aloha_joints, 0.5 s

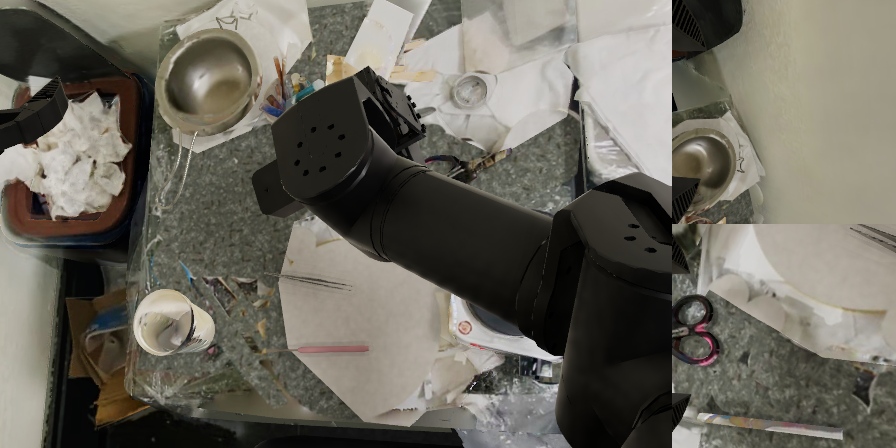R joints -40 -11 81 -67 47 39 72, 406 -66 35, 8 -17 -98, 91 40 0, 88. L joints 8 7 18 -115 -12 45 -40, 475 331 215, 79 -21 -58, -26 -97 1, 94. Camera 150 -198 859, 23 26 -94, 6 -96 -26
[0.142, 0.119, 0.310, -2.015, -0.217, 0.780, -0.700, 1.00, -0.702, -0.187, 1.408, -1.167, 0.828, 0.673, 1.258, 0.93]

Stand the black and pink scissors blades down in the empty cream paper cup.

[0.142, 0.119, 0.310, -2.015, -0.217, 0.780, -0.700, 1.00, -0.687, -0.157, 1.397, -1.075, 0.805, 0.636, 1.203, 0.93]
